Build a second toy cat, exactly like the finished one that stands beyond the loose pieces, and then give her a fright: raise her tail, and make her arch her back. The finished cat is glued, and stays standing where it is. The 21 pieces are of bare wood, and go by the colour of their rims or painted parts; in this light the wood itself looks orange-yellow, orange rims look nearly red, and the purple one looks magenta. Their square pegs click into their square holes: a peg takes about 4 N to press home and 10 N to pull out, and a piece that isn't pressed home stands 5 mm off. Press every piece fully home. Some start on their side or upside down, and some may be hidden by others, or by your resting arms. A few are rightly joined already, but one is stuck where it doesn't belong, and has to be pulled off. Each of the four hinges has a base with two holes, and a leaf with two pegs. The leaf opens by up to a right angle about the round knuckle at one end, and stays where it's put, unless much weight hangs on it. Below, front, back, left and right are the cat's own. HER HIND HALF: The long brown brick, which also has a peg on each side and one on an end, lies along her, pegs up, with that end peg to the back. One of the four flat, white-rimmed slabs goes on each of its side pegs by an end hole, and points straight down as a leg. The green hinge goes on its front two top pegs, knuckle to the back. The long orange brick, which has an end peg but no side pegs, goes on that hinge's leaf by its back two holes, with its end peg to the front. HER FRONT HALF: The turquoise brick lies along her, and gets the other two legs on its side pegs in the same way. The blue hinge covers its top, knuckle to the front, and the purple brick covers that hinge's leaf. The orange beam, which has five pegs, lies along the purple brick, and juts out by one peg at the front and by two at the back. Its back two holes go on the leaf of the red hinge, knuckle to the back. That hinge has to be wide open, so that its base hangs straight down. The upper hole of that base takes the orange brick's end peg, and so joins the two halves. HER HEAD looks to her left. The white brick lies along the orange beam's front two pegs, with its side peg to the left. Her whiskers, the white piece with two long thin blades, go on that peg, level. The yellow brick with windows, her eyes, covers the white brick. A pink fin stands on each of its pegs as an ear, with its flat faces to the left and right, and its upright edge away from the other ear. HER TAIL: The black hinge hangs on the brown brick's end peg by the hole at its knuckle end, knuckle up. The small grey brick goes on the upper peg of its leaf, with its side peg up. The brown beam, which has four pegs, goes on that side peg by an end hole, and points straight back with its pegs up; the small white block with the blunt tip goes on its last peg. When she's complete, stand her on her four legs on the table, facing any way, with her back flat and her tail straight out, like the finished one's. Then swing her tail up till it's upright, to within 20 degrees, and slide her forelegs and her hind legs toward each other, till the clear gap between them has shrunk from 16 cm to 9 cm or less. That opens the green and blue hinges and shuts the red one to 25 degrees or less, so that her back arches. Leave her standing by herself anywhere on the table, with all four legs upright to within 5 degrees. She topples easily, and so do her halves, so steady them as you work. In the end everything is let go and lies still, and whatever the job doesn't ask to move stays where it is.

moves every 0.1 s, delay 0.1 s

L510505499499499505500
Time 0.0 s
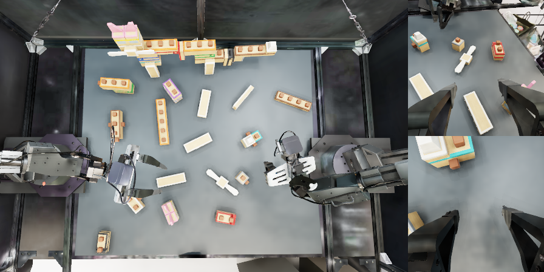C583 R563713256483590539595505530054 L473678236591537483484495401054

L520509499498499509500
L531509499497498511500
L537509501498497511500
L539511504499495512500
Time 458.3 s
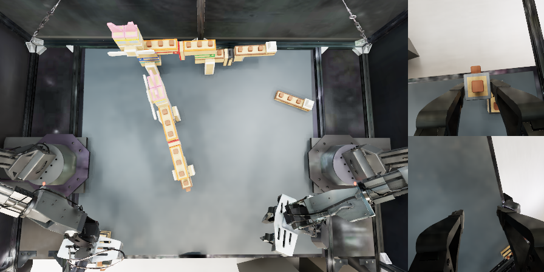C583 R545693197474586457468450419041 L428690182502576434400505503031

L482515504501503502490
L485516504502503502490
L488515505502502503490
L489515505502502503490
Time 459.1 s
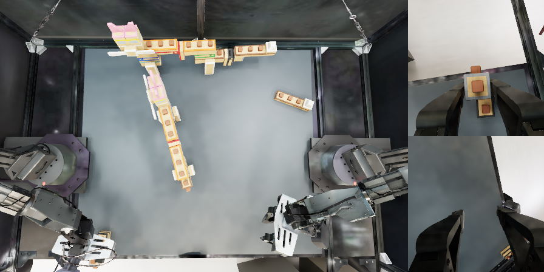C583 R545693197474586457468450419041 L422694182499575434400505508031

L493513505502500503490
L494512505502501503490
L494511506502500503490
L495511506503500503490
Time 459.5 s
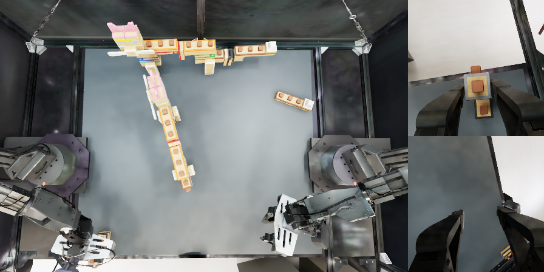C583 R545693197474586457468450419041 L421695182499575434401506508031

L495511505503500503490
L496509504502501502490
L497505503
L499502502
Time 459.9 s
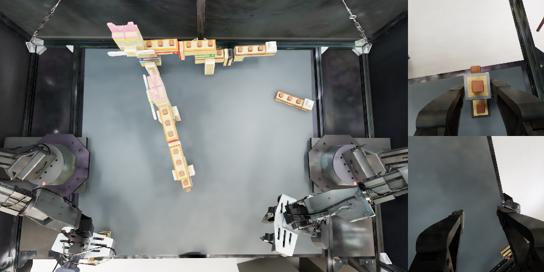C583 R545693197474586457468450419041 L420697183497576435400504509031

hold
hold
hold
hold
hold
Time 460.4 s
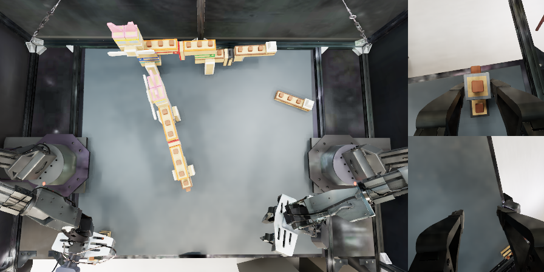C583 R545693197474586457468450419041 L420697183497576436400503509031

hold
L499501501
L498502503
L499504503
L500504501
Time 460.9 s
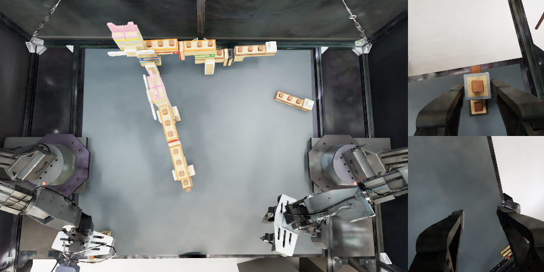C583 R545693197474586457468450419041 L419698184496577436401503510031

L501505500
L500505499
L500504500
L500502500
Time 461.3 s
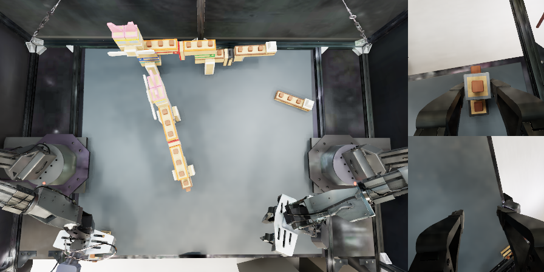C583 R545693197474586457468450419041 L419700184496577436401503510031

hold
hold
hold
L501501499
L500502499
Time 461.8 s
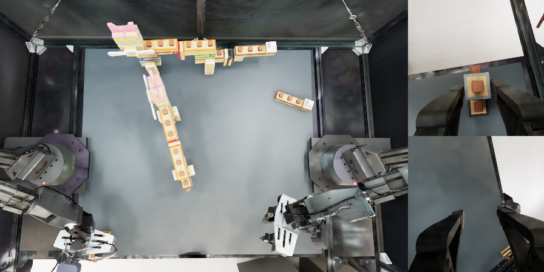C583 R545693197474586457468450419041 L419700184496576436400503509031

L499503500
L499504500
L499504500
L499504500
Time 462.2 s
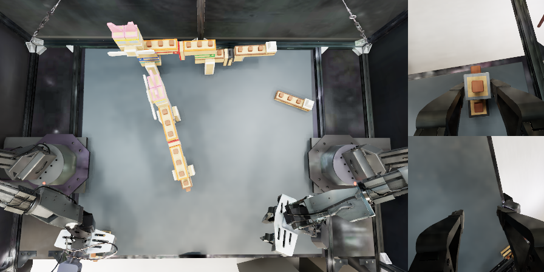C583 R545693197474586457468450419041 L419701184497576436400503509031

L499503500
hold
hold
hold
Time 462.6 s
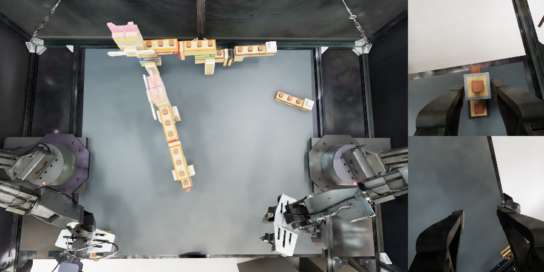C583 R545693197474586457468450419041 L419702184497576436400503509031

hold
L499503500
L499506500
L500508499
L500509499
L499507500
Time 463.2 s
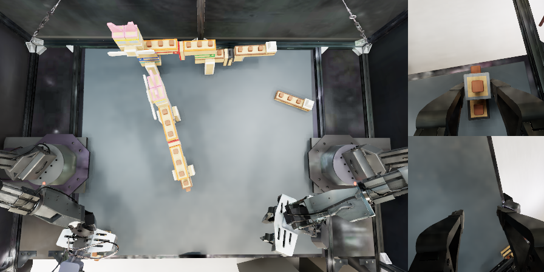C583 R545693197474586457468450419041 L419704184497576435401504510031

L499503500
L499503501
L499503501
L499501501
L499499501
hold
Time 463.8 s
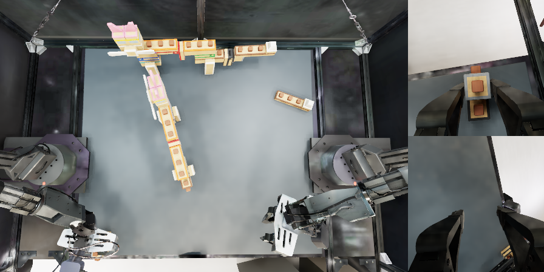C583 R545693197474586457468450419041 L419704183497576435400503509031

hold
hold
hold
hold
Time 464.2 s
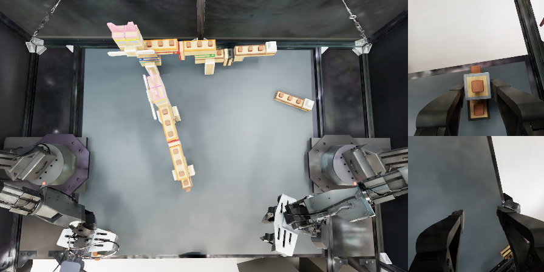C583 R545693197474586457468450419041 L419704184497576435400503509031

hold
R498499503500502499508
R497499506499504498508
R496499506499504498505
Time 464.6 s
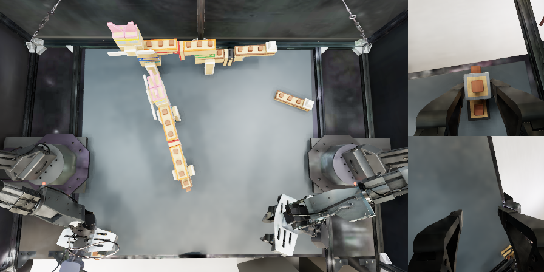C583 R545693198474587457467451419046 L419704184497576436400503509031

R495493506499505498500
R495487505500505499500
R496482503500503500500
R496479502
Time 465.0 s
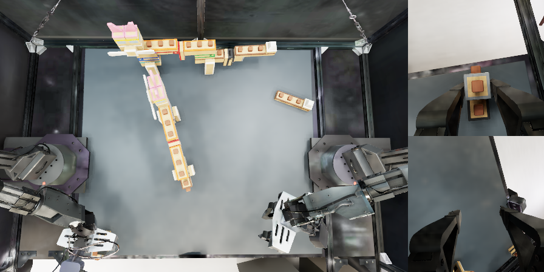C583 R544692200475587458461451422049 L419704184497577436400503509031

R497481501
R497488501
R497492501
R498495500
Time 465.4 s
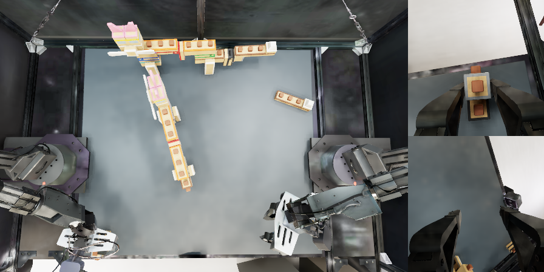C583 R544688200475587458461452422049 L419704184497577436400503509031

R497495500
R497496500
R498496500
R498497500
R499498500
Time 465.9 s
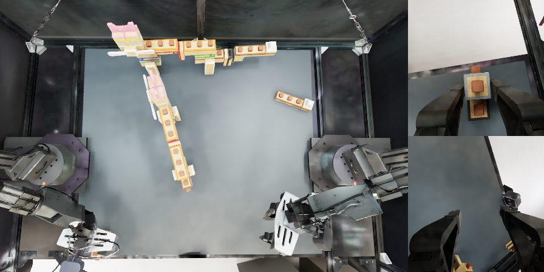C583 R544687200474587458461451422049 L419704184497577436400503509031

hold
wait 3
R499500502500502499500
R497501506500505498500
R493503513500510497500
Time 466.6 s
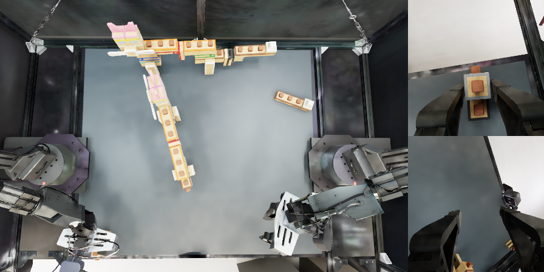C583 R543686201473587459460451423049 L419704184497577436400503509031

R490506521500515495500
R488507529499519493500
R487510536499524491500
R487512543499529490500
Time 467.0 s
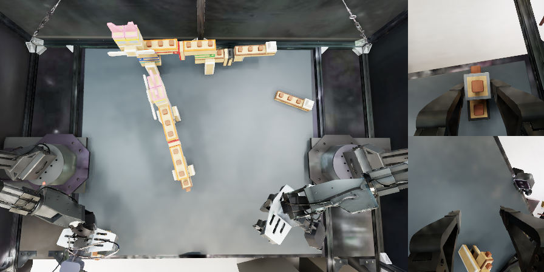C583 R539688209471588463442453433049 L419704184497577436400503509031

R488513548498532489500
R490514553498535488500
R492515559497538488500
R496515562497540488500
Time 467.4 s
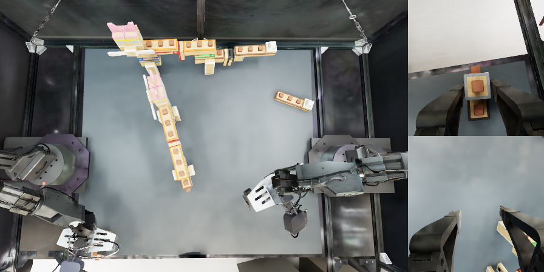C583 R534692228469591473414461466049 L419704184497577436400503509031

R501515564497543488500
R506516565497544488500
R512516565496545488500
R517515566496546488500
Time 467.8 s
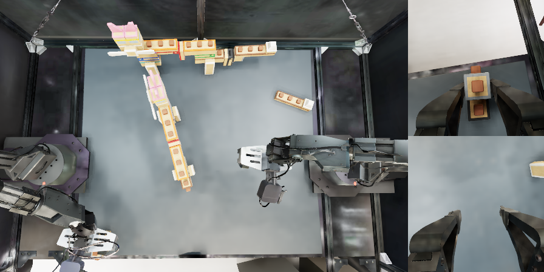C583 R534697253472595486405475520049 L419704184497577436400503509031

R521515564496546489500
R526514561496545490500
R529513557497544490500
R532512553497543491500
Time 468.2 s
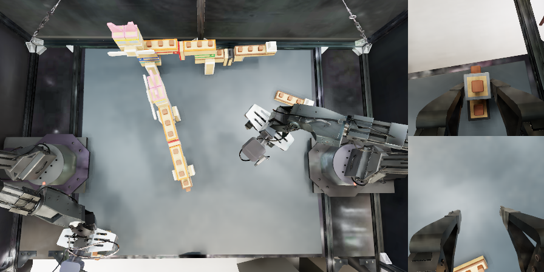C583 R542702277479598496432488572049 L419704184497577436400503509031

R534512547497541491500
R536511543497539492500
R535510537498536493500
R534509532498533494500
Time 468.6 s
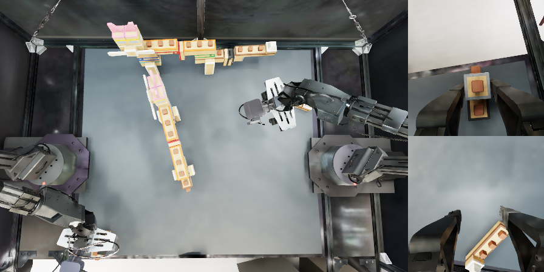C583 R556705295488599501478496597049 L419704184497577436400503509031

R531508526498528494500
R527507521499524495500
R522506516499519496500
R517505511499514497500
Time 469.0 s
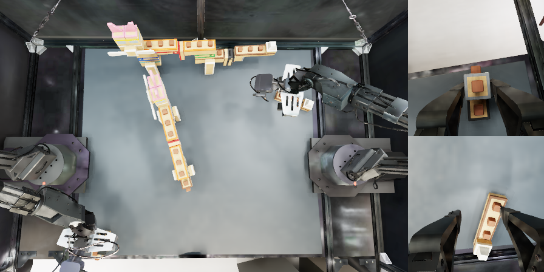C583 R567708305495600502515498599049 L419704184497577436400503509031

R511503507499508498500
R505502503500503498500
R502502501
R501502499
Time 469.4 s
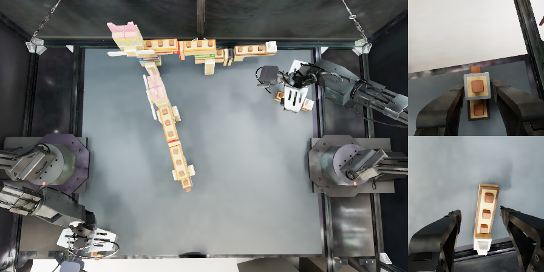C583 R571708308497600502526498597049 L419704184496577436400503509031

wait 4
R500501499
R499501499
hold
hold
R502501501500501500500
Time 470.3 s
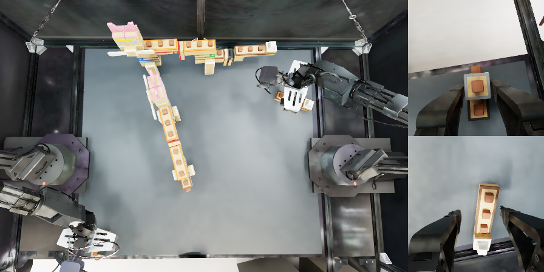C583 R571709308498600502525498597049 L419704184496577436400503509031

R503502502500503500500
R505502503500504500500
R506503504500505499500
R507503504500505499500
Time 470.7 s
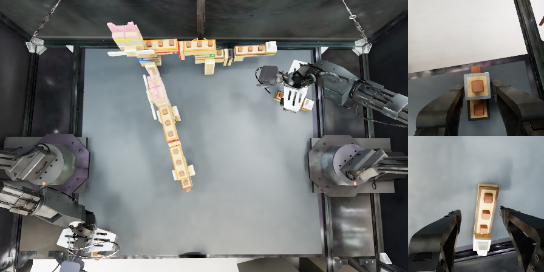C583 R572709308498600503526498596049 L419704184496577436400503509031

R506503503499504499500
R506503503499504500500
R505502502500504500500
R504502502500503500500
